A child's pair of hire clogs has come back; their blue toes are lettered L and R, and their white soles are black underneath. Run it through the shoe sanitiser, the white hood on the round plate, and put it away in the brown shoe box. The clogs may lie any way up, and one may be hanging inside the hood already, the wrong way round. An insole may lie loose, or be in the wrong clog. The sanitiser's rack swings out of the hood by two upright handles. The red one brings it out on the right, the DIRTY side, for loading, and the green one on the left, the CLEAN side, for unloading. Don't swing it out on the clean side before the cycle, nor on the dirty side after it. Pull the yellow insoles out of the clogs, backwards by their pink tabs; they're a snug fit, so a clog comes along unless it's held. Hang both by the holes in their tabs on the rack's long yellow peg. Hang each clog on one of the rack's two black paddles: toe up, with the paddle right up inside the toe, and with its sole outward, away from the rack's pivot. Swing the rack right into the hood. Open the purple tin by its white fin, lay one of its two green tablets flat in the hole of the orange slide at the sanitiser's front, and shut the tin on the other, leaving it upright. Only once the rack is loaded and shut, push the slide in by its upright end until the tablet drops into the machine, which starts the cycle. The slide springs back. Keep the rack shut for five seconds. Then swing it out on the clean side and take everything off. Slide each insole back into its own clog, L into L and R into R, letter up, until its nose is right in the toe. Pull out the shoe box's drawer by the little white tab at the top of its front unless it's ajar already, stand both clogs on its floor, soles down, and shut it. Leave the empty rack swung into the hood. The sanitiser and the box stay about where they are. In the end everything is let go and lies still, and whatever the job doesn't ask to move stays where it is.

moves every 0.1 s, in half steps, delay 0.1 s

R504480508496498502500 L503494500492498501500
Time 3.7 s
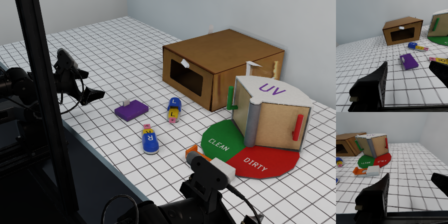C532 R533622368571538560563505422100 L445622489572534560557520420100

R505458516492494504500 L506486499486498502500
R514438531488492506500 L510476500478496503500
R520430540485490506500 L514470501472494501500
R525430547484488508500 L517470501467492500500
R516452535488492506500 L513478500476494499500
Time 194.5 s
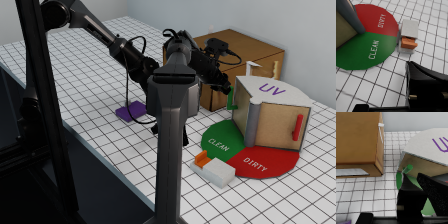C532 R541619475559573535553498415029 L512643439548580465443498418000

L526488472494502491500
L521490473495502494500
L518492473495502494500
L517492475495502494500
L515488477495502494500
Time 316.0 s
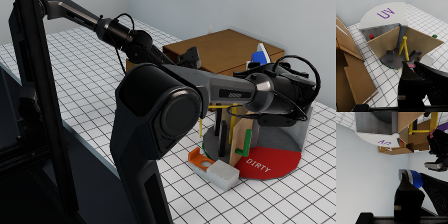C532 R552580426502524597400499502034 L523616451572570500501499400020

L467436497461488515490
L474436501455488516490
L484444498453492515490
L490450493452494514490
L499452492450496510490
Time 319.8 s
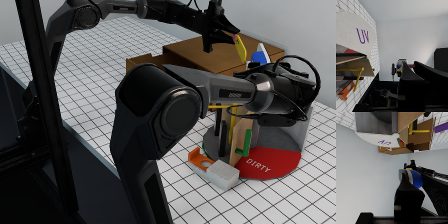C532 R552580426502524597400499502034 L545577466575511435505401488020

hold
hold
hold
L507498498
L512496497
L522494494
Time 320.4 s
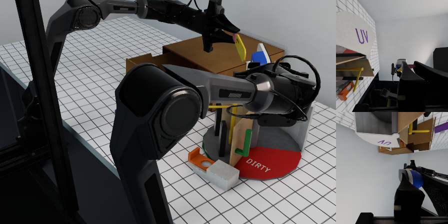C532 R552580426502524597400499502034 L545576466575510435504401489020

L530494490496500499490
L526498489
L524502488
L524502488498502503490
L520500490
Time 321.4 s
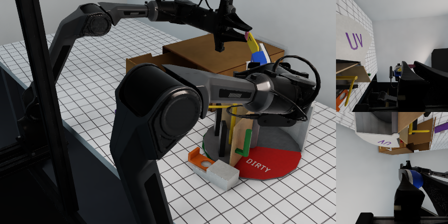C532 R552580426502524597400499502034 L552575465574507433502400491020

L511508486
L511506486
L508506489
L506506492
L506506495
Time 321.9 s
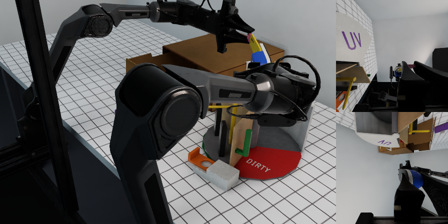C532 R552580426502524597400499502034 L553575463573508433502400491020

L505506496
L505506496
L505506496
L506506495
L505506496
L504504495
L502504497
L502504497
L502504497
L502504497
L502504497
L502502497
hold
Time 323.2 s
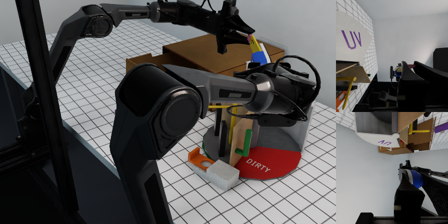C532 R552580426502524597400499502034 L553576462573509432503401490020

hold
hold
hold
L504500498500502500490
L504502495
L504502491498504499490
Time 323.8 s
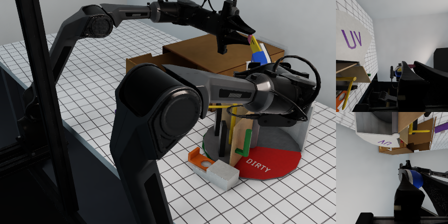C532 R552580426502524597400499503034 L554576462573509432503401490020

L505504486497506498490
L505504481497508498490
R496500502 L503504480497506498490
L501502478497506498490
L501500478
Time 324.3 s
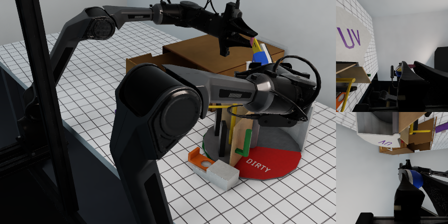C532 R552580426503524597400499503034 L555577459571509430502401490020

L499500484
L500502487
L498504486
L499502492
L499502494
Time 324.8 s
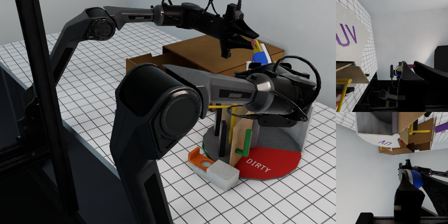C532 R552580426503524597400499503034 L555577457570508429502400491020

L498500496
L498500496
L498500496
L498500496
L498500496
L498500496
L498500496
L498500496
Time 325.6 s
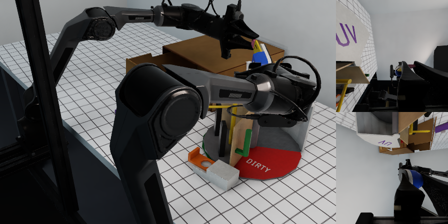C532 R552580426503524597400499503034 L555577457570507429501400491020

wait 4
L501498498
L501498496
L500498490501502498490
L499498484
L499498479
L498500476
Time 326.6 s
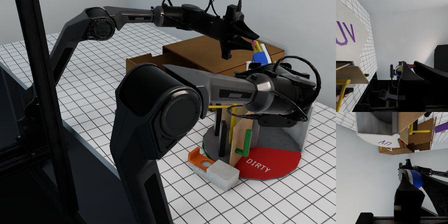C532 R552580426503524597400499503034 L555577455570507429501400491020

L498500473
L499500474
L500498480
L501498483
L501500483
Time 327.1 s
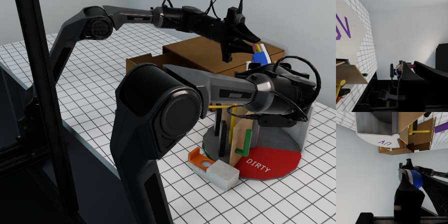C532 R552580426502524597400499503034 L555577451570507429501400490020

L499500484
L500498487498502499490
L501498488
L500498493
L501498496
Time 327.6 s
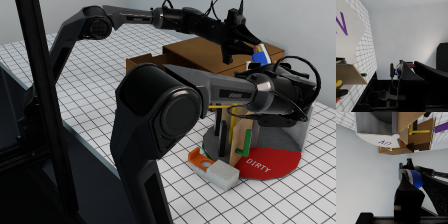C532 R552580426502524597400499503034 L554577449569507428500400490020

L501498496
L501498496
L501498496
L501498496
L501498496
L501498496
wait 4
L500498497498500499516
L500498497498500499516
L500498497500500500512
L498500506
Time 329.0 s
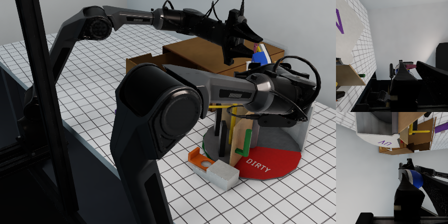C532 R552580426502524597400499503034 L555577447569506428500400491033

L497502510
L497502510
L497502510
L491500518
L486500525
L479498524
L471494531502498501500
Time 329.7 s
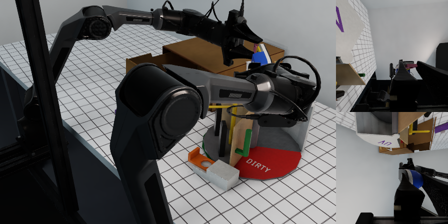C532 R552580426502524597400499503034 L554577447569507428501400491034

L470486520504486505500
L474478505507476510500
L472476494509466514506
L469478484509460517506
L465492483511456518509
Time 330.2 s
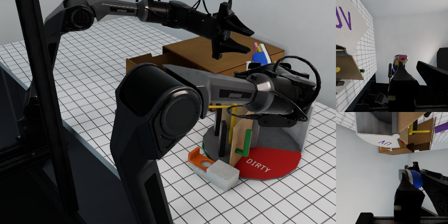C532 R552580426502524597400499503034 L549573448578513439508401489038

L462502487511454518506
L463514492509452514508
L465520496509450512506
L473522499510448507509
L480522503509448502506
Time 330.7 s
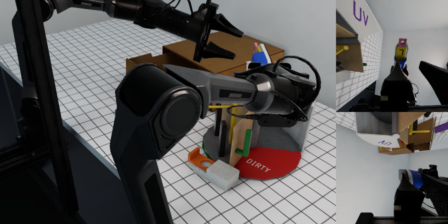C532 R552580426502524597400499503034 L540574441591525466522403488051

L492518504509448494508
L500514503508448489506
L514510501505450481505
L524504498507454475500
L522506501506470479500
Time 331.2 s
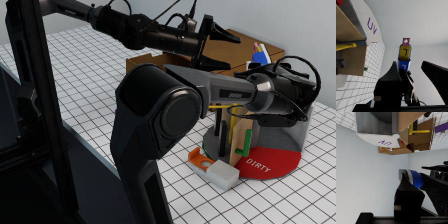C532 R552580426502524597400499503034 L539577438598521500521402491061

L520506503506476482500
L522500501505482481500
L523500503505482481500
L524496498505484481500
L518492499504488485500
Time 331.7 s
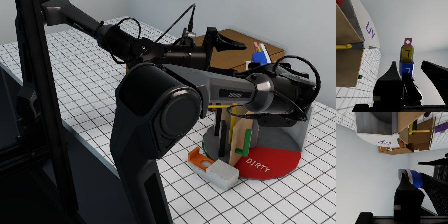C532 R552580426502524597400499503034 L543580436598510516511401492062

L517490501504490485500
L517492501505490484500
L518494499503490482500
L514494501504492485500
L510492503504496491500
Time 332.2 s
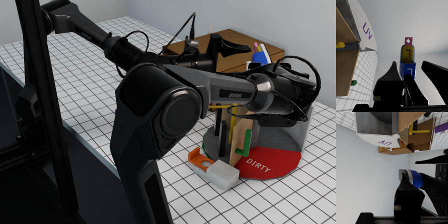C532 R552580426502524597400499503034 L546581435597502523504400492062

L506490505504498495500
L506488505
L506490505
L505492504
L505492504
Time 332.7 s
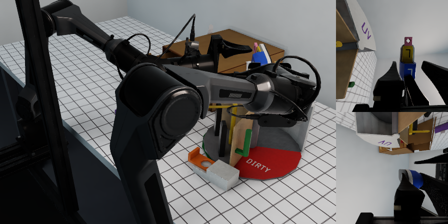C532 R552580426502524597400499503034 L546580435597500524502400491062

L506492505
L506492505
L506492505
L505494506
L505494506
L506494505
L506494505
L505494506
L505496506
L511494506
L515494507
L524492508
L531494509
L537496508
L536498512
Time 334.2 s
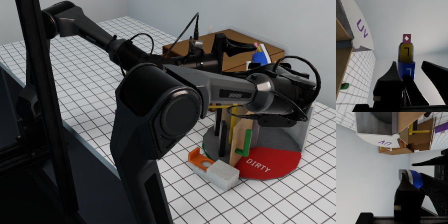C532 R552580426502524597400499503034 L549579433597498523500400491062

L528500513503500500500
L525500514
L523498515
L525496514
L520496513
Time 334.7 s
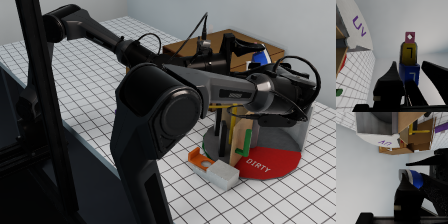C532 R552580426502524597400499503034 L553579434597499523501400492062

L520496513
L522498514
L519498515
L515500514
L510500513503500500460
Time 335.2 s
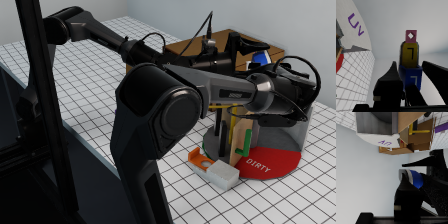C532 R552580426502524597400499503034 L556578434597498523500400491062

L508500513503500500460
L508500513503500500460
L508498513503500500460
L508500513503500500460
L508500513503500500460
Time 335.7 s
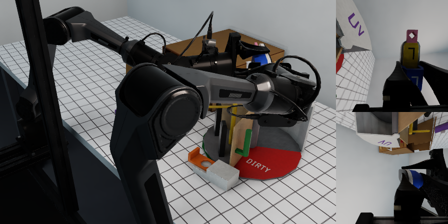C532 R552580426502524597400499503034 L556579434597499523501400491046

L508498513
L508498513
L508500513
L508500513
L508498513
L508498513
L508498513
L508500513
L508498513
L508498513
L506498512
L506498512
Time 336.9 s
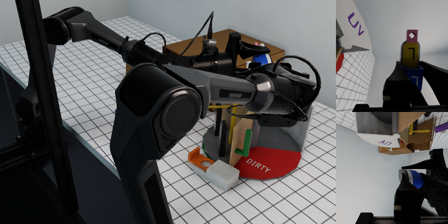C532 R552580426503524597400499503034 L556579434598499522501400491046

L506498512
R498500499500500500514 L506500512
R500500500500500500514 L506498512
R498502499500500500511 L506498512
R500502500 L504494508
L502492504
L500490503
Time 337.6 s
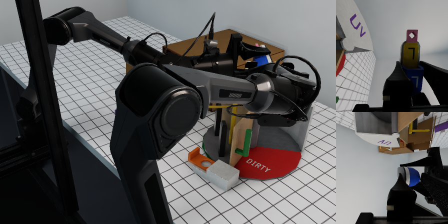C532 R552580426502524597400498503046 L557580435598500522502400491046

L500490503
R501504498 L499490504
R501500488 L499490504
R503498477 L500490503
R500496460 L500490503
R502496444 L499490504
R500498447 L499490504
R500502454 L500490503
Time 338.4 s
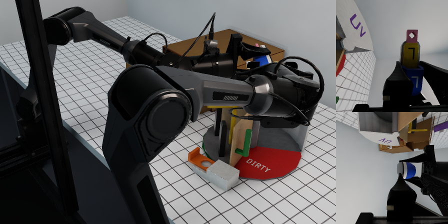C532 R552577420502522597400500502046 L557580435598500522502400491046

R499510472495498496500 L501490506
R499516484493496490500 L499490504
R500522493491492476500 L492496524506502502490
R504526495489488464500 L483500545510504507490
R504528495489488462500 L470506565513506515490
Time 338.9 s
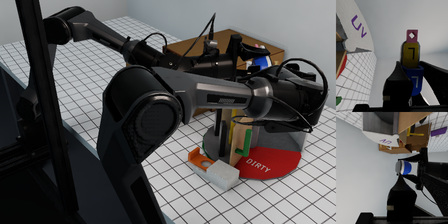C532 R551577416501524597400508499046 L556581436598502521504401490046

R504526498491488466500 L460504575514508518490
R506526499490490470500 L455504576517510521490
R507522500493494480500 L470498550513508512490
R507522500491492478500 L468502546515510514490
R507524500492490474500 L461508551517512518490
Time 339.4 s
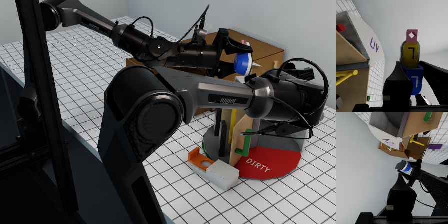C532 R550579416499528596405530491046 L549585450598514516517403482046

R507524500491490473500 L457512553517512521490
R506526499491488468500 L452514559520512523490
R504526501489486464500 L450516560522516527490
R507524500492488471500 L462510547517512521490
R507526500491488468500 L462510547520514523490
